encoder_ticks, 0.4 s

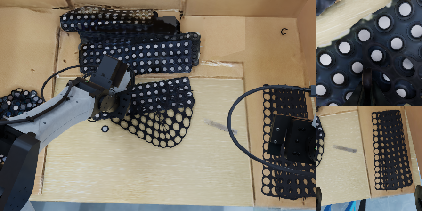R joints -13 77 99 -83 -7 -12, 280 -273 307, 48 1 -88, 2 -100 0, 98. L joints -16 107 65 -28 -2 -4, 385 125 18, 32 -6 -94, -20 -98 0, 9. Camera 81 -47 836, 36 6 -93, 18 -98 0
1900,2929,3175,1098,1971,1908,98,1868,3267,2784,1725,2027,2001,9

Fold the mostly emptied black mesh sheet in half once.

1900,2929,3175,1098,1971,1908,98,1844,3260,2873,1624,2022,1977,0
